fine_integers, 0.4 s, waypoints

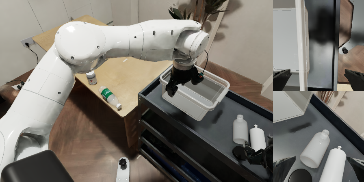R 605 -213 216, 68 45 -57, 70 -62 34, 74. L 558 137 279, 9 1 -100, -100 -3 -9, 75. Camera 113 -67 816, 45 46 -77, 70 -71 -1
60519,-21268,21594,-23775,-13329,-14121,7425,55827,13659,27905,-22030,21387,-843,7463

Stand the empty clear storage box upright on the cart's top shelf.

60448,-21224,21529,-23770,-13328,-14133,7470,52090,16629,30257,-22055,21306,-1004,7460
